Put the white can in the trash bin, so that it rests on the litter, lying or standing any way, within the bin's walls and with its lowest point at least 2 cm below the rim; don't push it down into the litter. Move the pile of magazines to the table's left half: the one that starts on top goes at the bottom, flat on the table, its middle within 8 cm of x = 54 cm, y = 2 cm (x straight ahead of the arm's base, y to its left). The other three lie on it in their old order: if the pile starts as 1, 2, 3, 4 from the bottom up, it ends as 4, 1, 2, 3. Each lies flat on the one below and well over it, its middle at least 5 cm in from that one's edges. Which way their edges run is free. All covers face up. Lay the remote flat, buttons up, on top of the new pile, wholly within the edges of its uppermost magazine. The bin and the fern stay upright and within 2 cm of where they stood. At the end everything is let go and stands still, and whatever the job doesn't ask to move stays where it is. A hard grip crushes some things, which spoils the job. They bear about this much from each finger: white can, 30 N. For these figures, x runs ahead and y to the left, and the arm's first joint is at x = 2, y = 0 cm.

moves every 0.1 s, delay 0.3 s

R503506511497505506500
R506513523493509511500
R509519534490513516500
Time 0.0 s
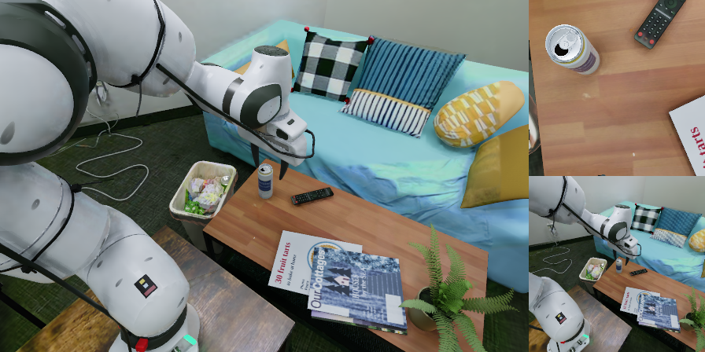C546 R505642390499600501577501436082e444523304

R512523542488515519500
R514526546488516521500
R516527547487517522500
R517526547487517522500
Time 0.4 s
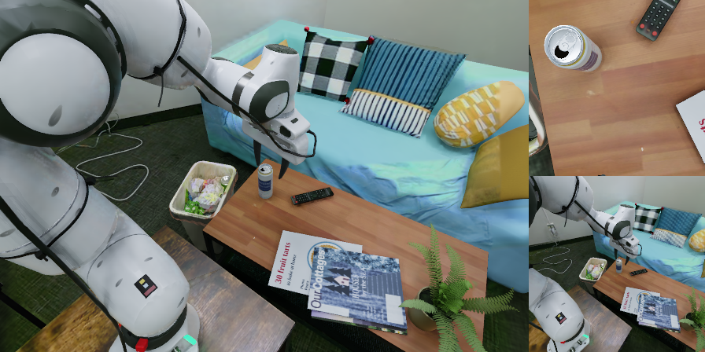C546 R505644394491599496572504431082e450524311

R517525546487517521500
R517523547487517521500
R516522547487517521500
R516522547487517521500
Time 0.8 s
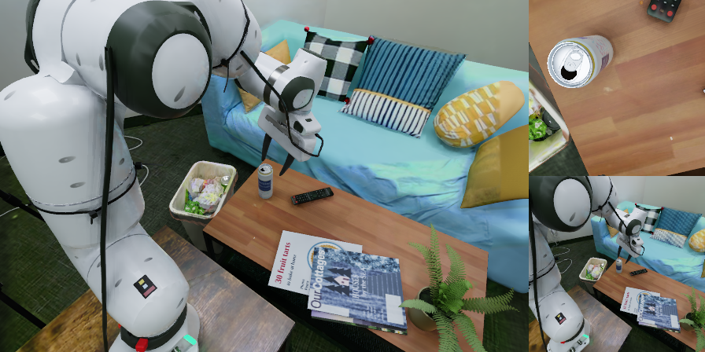C546 R507651406470595487559508420082e465530329

R516522547488517521500
R516522547488517521500
R517522546487516521500
R515526543488515519500
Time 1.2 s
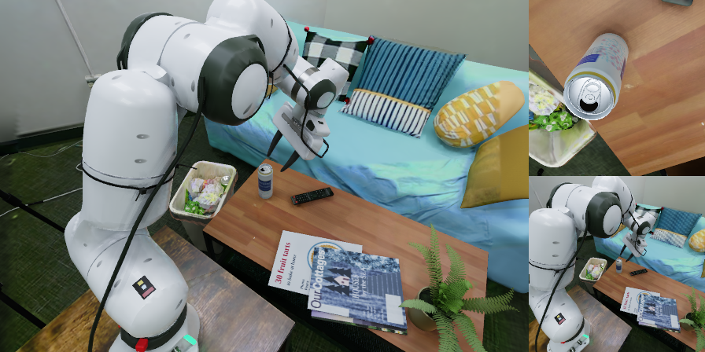C546 R510658418450585482544507411082e480544344

R513529539490513517500
R510524530493509512500
R506523520495506508500
R502519513497504505500
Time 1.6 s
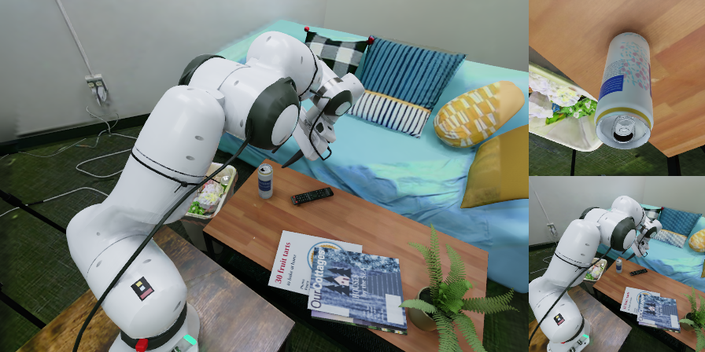C546 R513665429433572482529503404082e492564355

R500515509498503503500
R498511506499502503500
R498508505499502502500
R498506504499502502500
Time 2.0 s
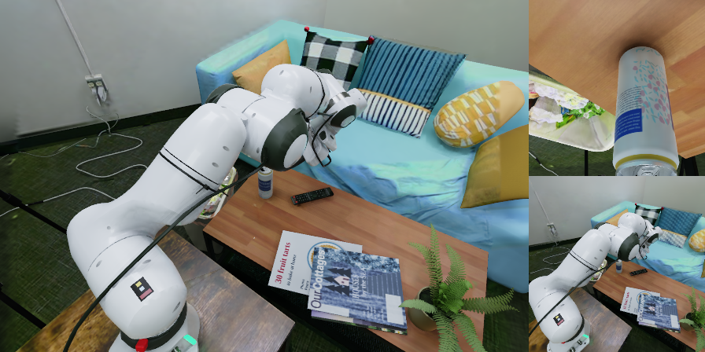C546 R515674433427566482524501403082e498579360

R498506504
R498506504
R498507504
R498507504
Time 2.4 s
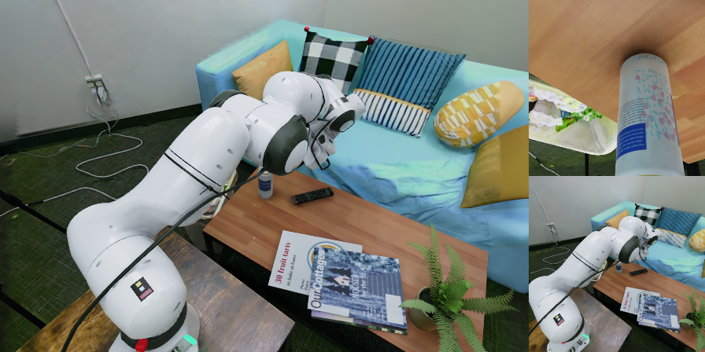C546 R515678434426565482524500403082e498583361

R498505504
R499503505
R499501505
R500500505
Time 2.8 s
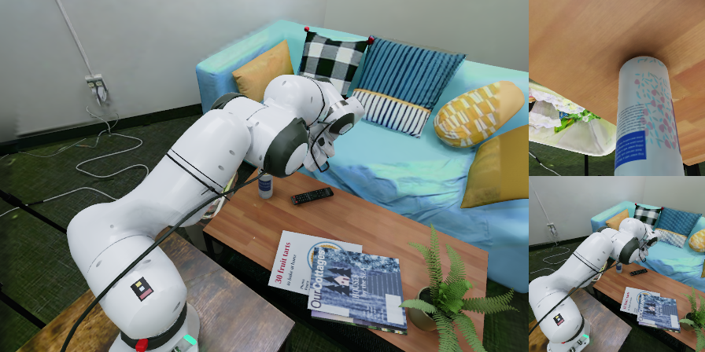C546 R514680434426565482524500403082e499585361

R500499505
R500499505
R499500505
R499500503
hold
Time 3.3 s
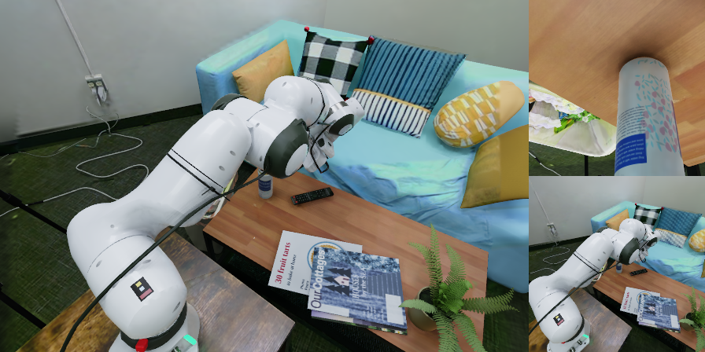C546 R514681434426565482523500403082e499585361

hold
hold
hold
hold
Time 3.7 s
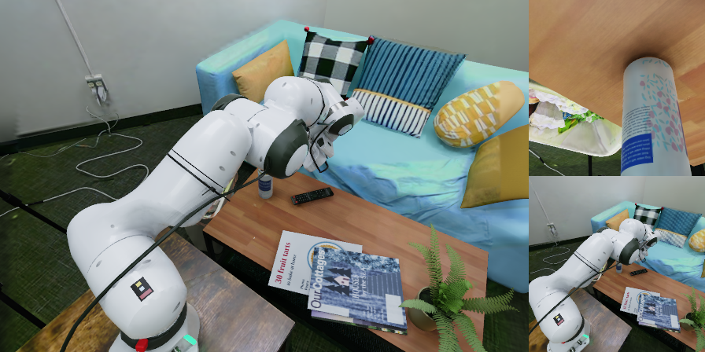C546 R514681435425564483522500402082e499585361

R493509499
R486519498
R479527497
R474532494
R472533493
R472531492
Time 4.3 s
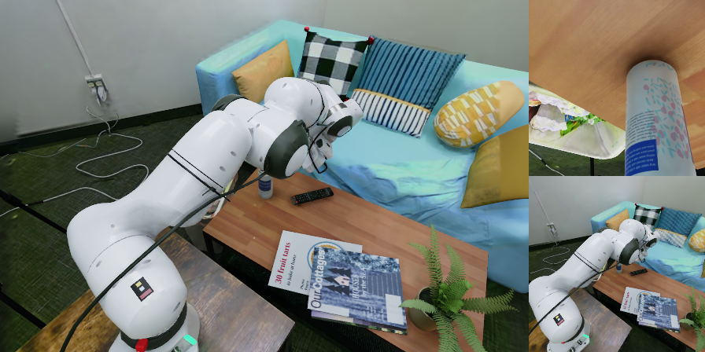C546 R513683435425565484521500402082e498586361

R476524491501499501495
R479518491501498501495
R486509491502498500495
R492503492502498500495
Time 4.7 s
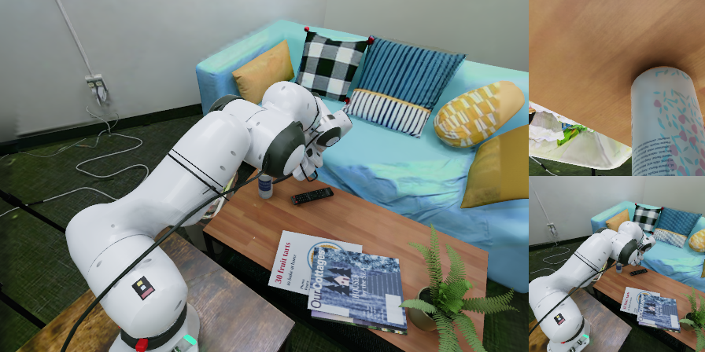C546 R505693435425564484520499402081e497587363

R495499493502498500495
R497496493502498500495
R497496494502497500495
R497496493502497500495
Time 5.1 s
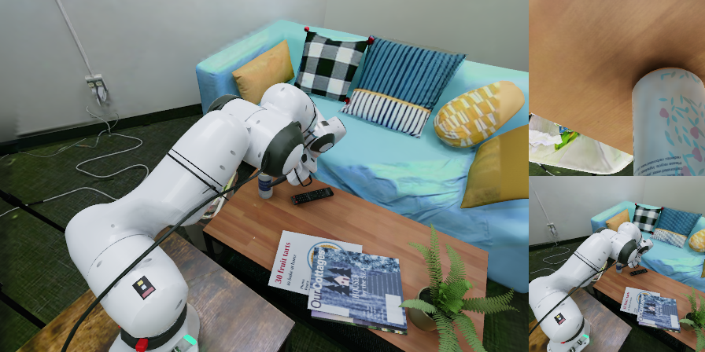C546 R502698434425564484519499402074e497587363

R497496493501498500495
R498496494501498500495
R499497496500499499495
R500498497500500499495
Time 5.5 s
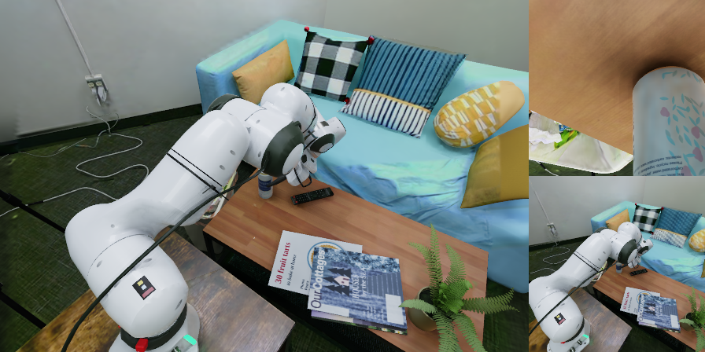C546 R501698434424564484520500402067e497586363

R501500498500500499495
R501501499500500500495
R501502500500500500495
R500502501
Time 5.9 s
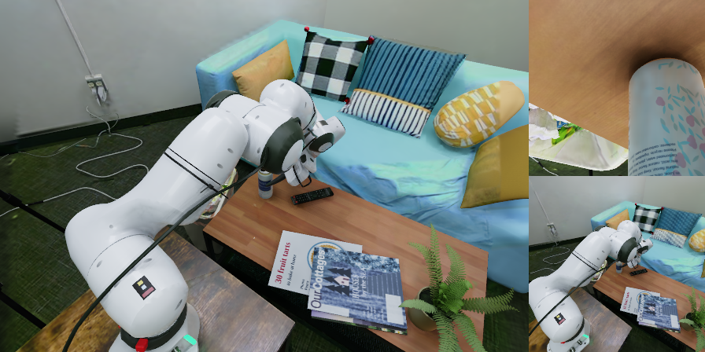C546 R501696433425564484521501402060e496584363

R500502501
R500502501
R499490502499500500495
R499478503499500500508
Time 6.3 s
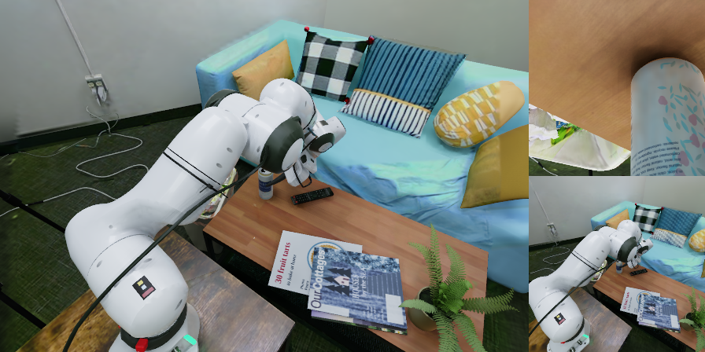C546 R501696433425564484521501402057e496583363

R494458507500499500500
R489440510
R477446511501494497500
R467459510503489495500
R457480508504484492500
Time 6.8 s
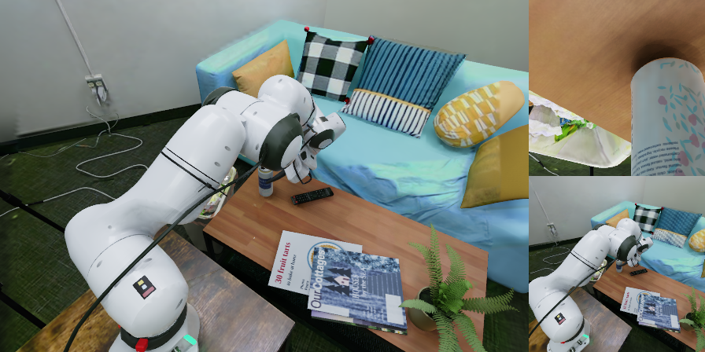C546 R501692434425565485522502402056e495581363

R453497506506480490500
R454507504508478488500
R456510503509477488500
R458508503510477488500
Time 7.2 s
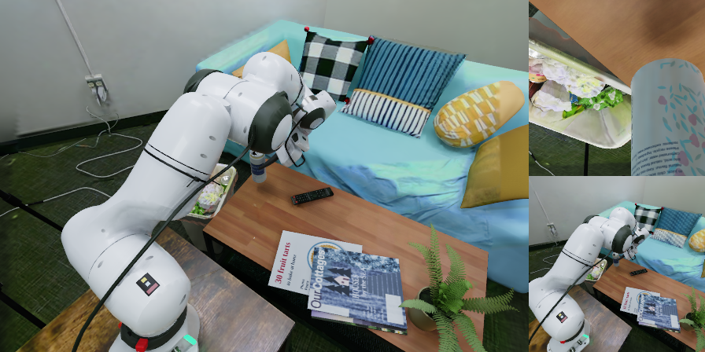C546 R492680440430569481532506405056e488571363

R460506504510477488500
R461505505510476488500
R461504506511476487500
R460504507511476487500
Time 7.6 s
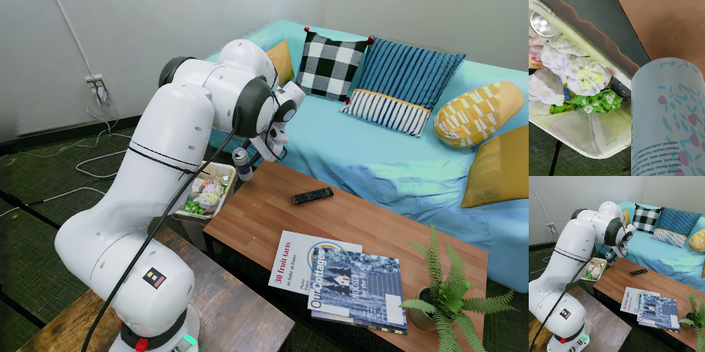C546 R477684443443578474552510415056e479566366

R460504508511476487500
R460504508510476488500
R460504509511477488500
R461505510511477488500
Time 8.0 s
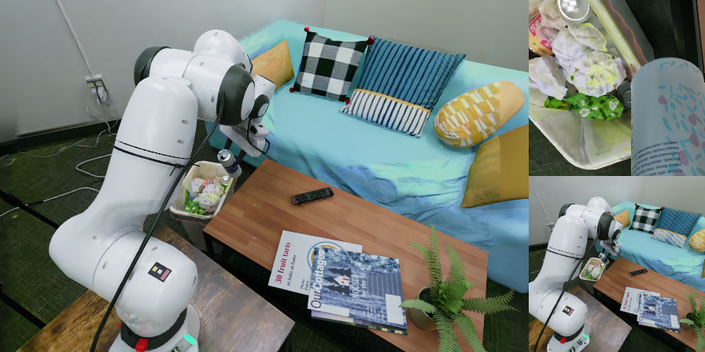C546 R464687446459587472571511431056e470562367

R461505511511477488500
R463510511511478488500
R465515512512480489500
R470524511513484490500
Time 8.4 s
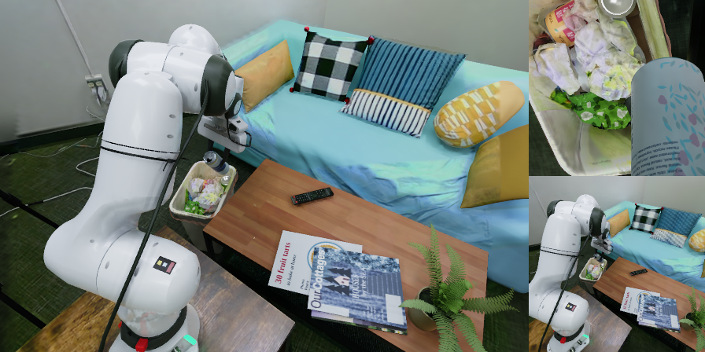C546 R451690449476594474586508450056e461559368

R476531511513487490500
R486526508510492492500
R490532509509495493500
R492538512510497494500
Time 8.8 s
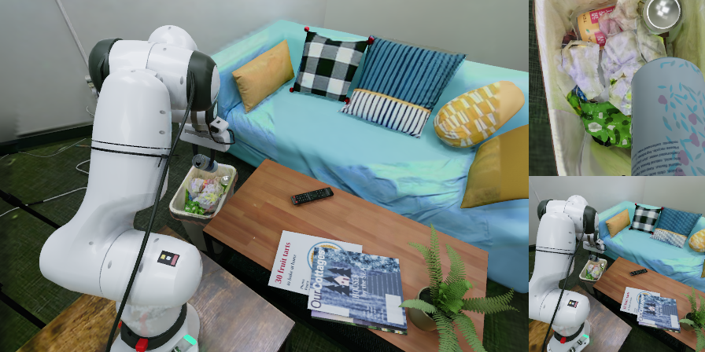C546 R439695452489598483595505469056e454558369

R492541513510498494500
R491547512511499495500
R490550512511500495500
R490550512511500496500
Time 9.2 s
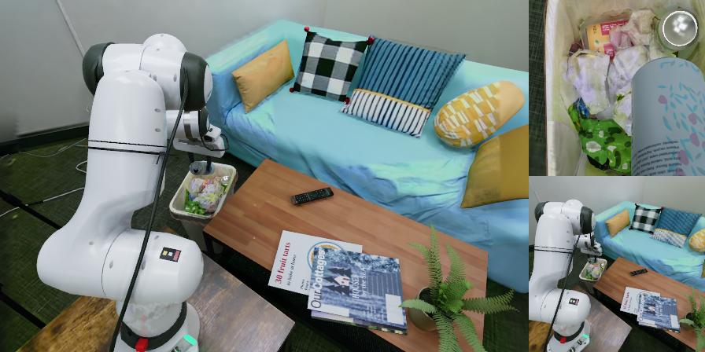C546 R436703453496600493597502476056e450561371

R491540511509500497500
R492535511508500497500
R492530511507501498500
R492527512506501498500
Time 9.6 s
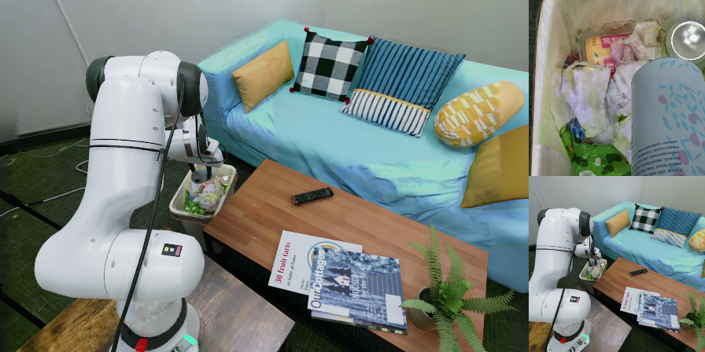C546 R434716454500600504597501477056e447567375

R491525511505501498500
R492523511505501498500
R492521511504500499500
R491520511504500499500
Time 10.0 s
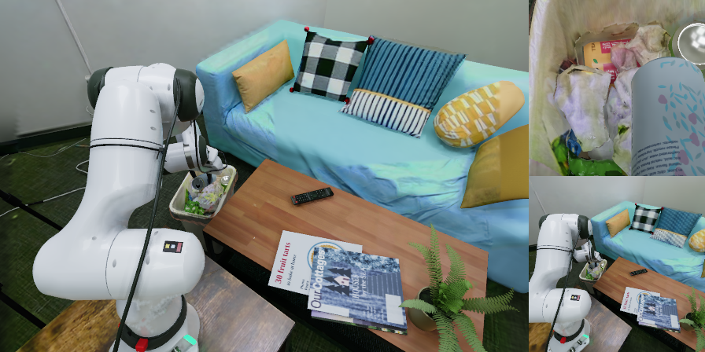C546 R434724455502599510597501477056e443573377

R492519511503500499500
R492518511503501499500
R491518510503501499500
R491516510
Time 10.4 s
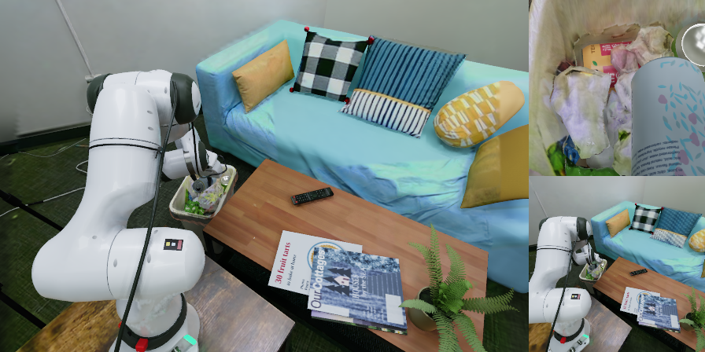C546 R434728455503599514597500477056e441576379

R491514509
R491511508
R492510508
R492509508
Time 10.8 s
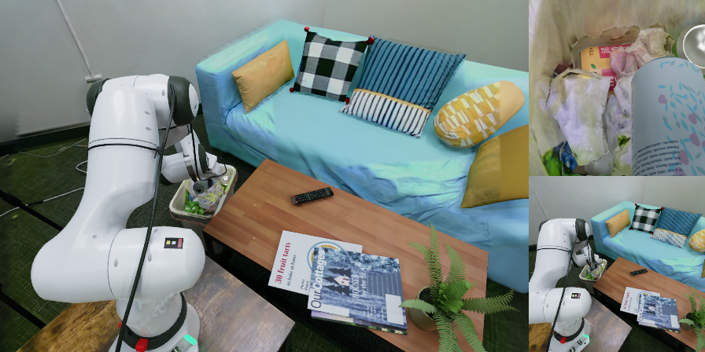C546 R433730456504599516597500476056e439578379

R493508507
R495507504
R496504502
R498501500
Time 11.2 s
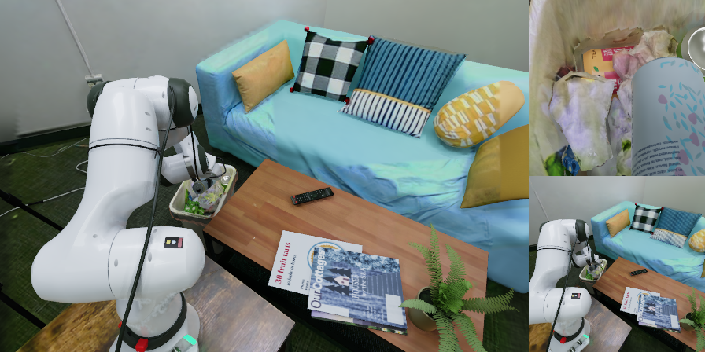C546 R432732457504598517597500476056e439580380

hold
R499498499
R500498498
R500498498
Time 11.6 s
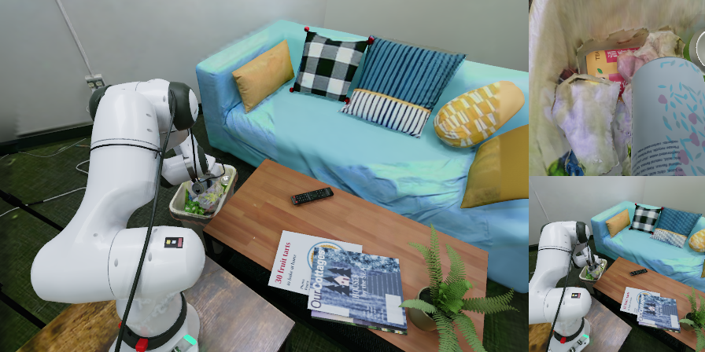C546 R431734458504598517597500476056e438582380

R500498498
R500498498
R500498498
R501498498
R501498498
R501498498
R501498499
R501498499
R500498499
R500498499
R500499498
hold
R500500498
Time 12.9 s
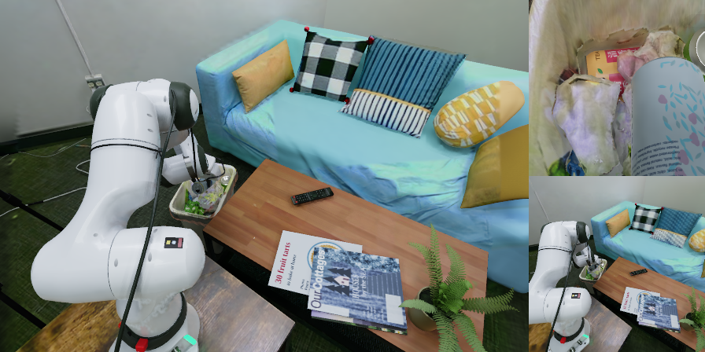C546 R431733458504598517597500476056e439582380

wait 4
R500503500
R500506500
R500509501
R500509501
R500511502
R500514502
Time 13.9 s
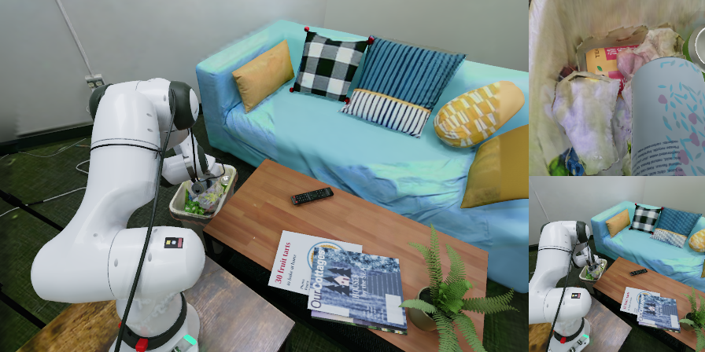C546 R431733457504599516597500476056e439581380

R500517503
R500517504
R500517505
R499518507
R499519509
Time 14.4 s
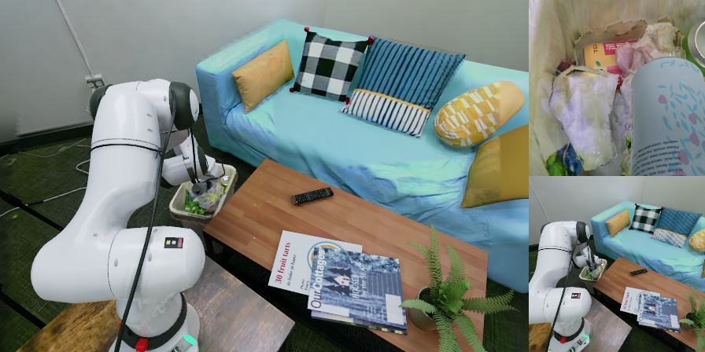C546 R431734456504599516597500476056e439582380

R499518510
R499518510
R499519510
R499520510
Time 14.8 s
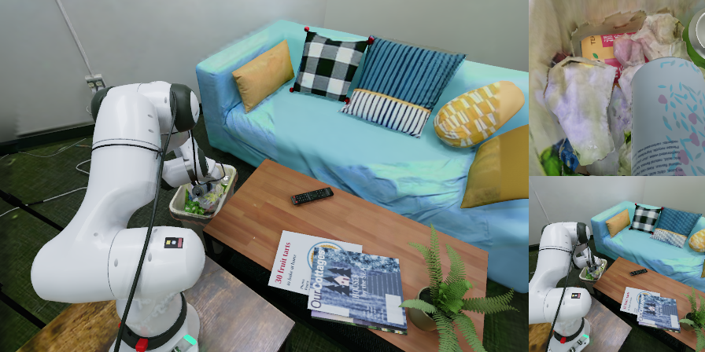C546 R432737455504599515597499476056e439583381

R499518510
R499519511503499501500
R499520510
R500522509
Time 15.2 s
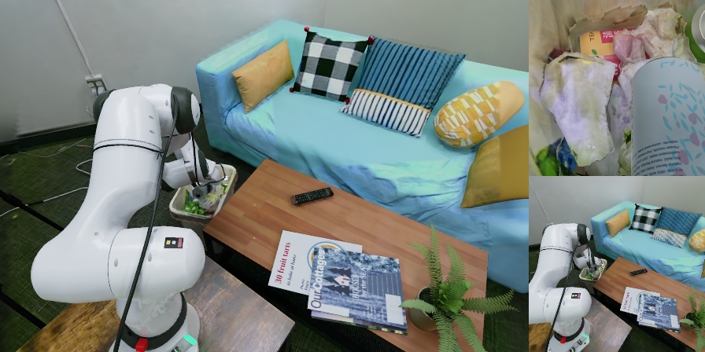C546 R431739455504599514597499476056e439585381

R499520509
R499521508
R499522508
R499523508
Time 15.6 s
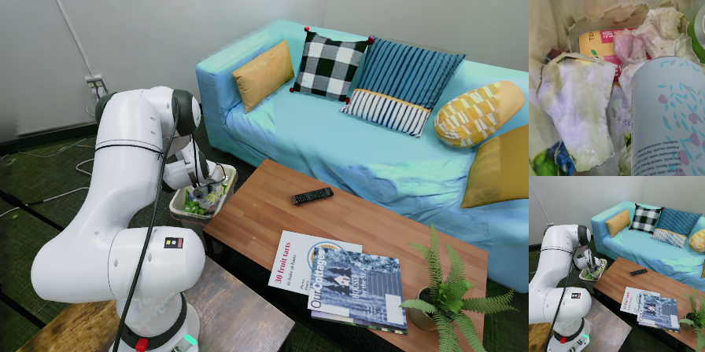C546 R432741456504599515597499476057e439587382

R499521508
R499519507502499500517
R499517507502499500517
R499514508503499500509
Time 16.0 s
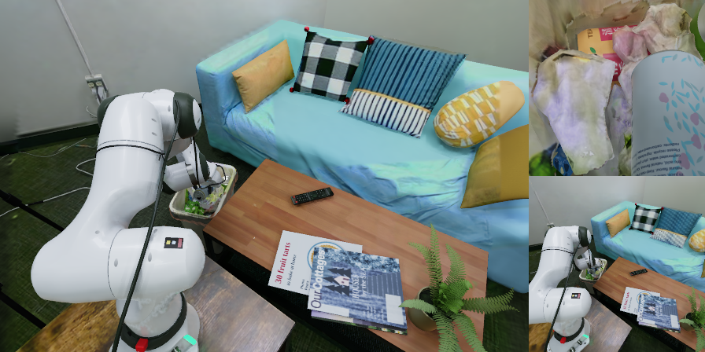C546 R432743456504599515597500476057e439589382

R499512509
R499511509
R500510507
R500508505
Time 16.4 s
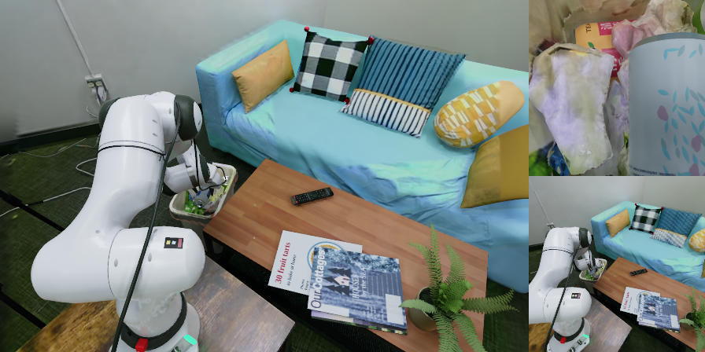C546 R431745456504599515597500476073e439591382

R501504503
R502501502
R501498501
R500497500
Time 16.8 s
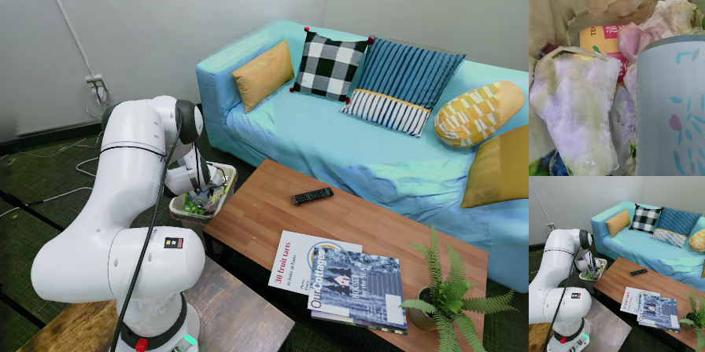C546 R431747457503599517597501477073e438594383

R499497499
R499498498
R500498498
R501498498
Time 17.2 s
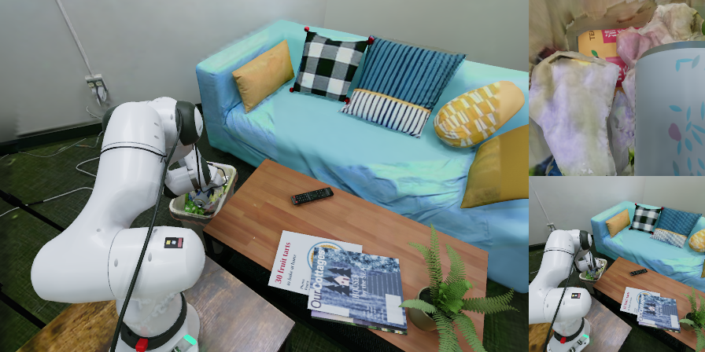C546 R431748458504598518597500477073e438595383

R501498498
R501498498
R500498498
R500498498
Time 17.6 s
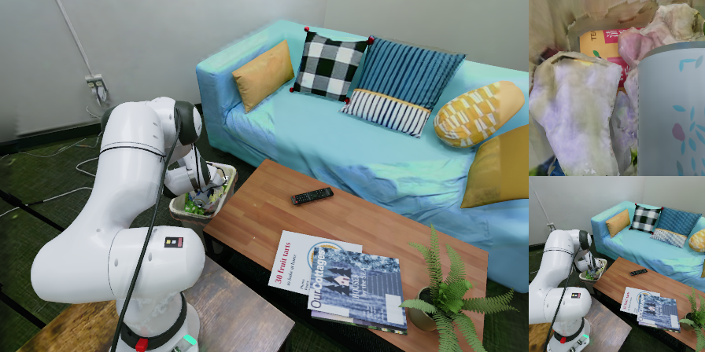C546 R431748458504598518597500477073e438595383

R500498497
R500498497
R500498498
R500498498
R500498499
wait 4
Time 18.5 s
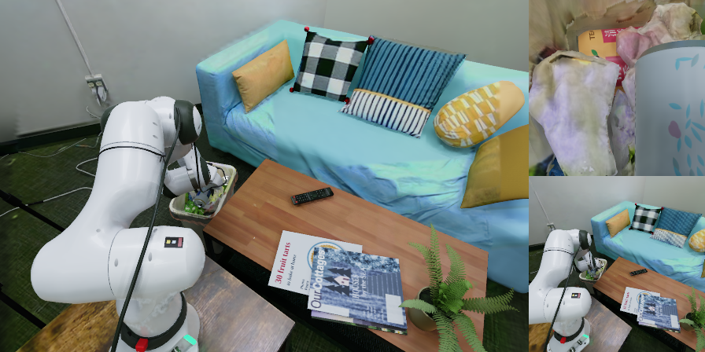C546 R431747458504598518597500477073e438594383

hold
R500477500
R500453500
R500432499
R500418497
R501415493498501501500
